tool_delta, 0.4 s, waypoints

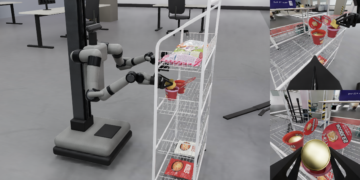R 220 579 1730, 96 17 21, 21 3 -98, 62. L 245 591 2053, 38 21 -90, -92 1 -39, 0. Base. Camera 427, 0 34 94, 100 0 0

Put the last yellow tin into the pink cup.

R486500514500467499458 B500500500
